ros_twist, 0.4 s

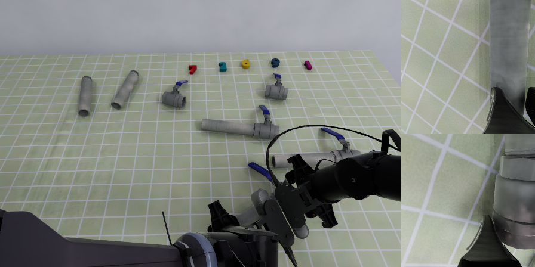R 272 -156 25, 34 18 -92, 84 38 38, 43. L 181 -2 37, 41 6 -91, -83 -40 -40, 24. Camera 32 38 551, 62 0 -78, -2 -100 -2

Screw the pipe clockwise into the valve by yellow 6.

right_twist: {linear: {x: 0.000, y: 0.000, z: 0.000}, angular: {x: 0.00, y: 0.00, z: 0.00}}
right_gripper: {position: 0.030}
left_twist: {linear: {x: -0.002, y: -0.001, z: -0.001}, angular: {x: 0.02, y: -0.02, z: -0.03}}
left_gripper: {position: 0.056}
